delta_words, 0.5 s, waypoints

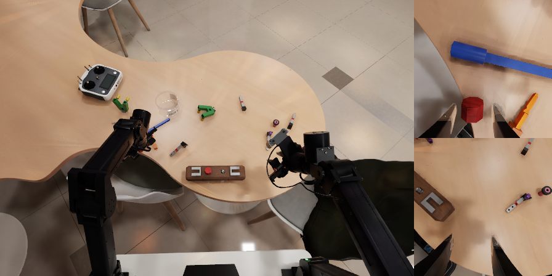R 220 708 307, -38 79 48, 79 1 62, 42. L -274 859 414, -20 96 19, 67 -1 75, 41. Camera 877, -1 88 48, 100 1 0

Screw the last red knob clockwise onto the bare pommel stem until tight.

R right 0 open 1 L down 5 near 2 tipnear 1 cw 1 close 1
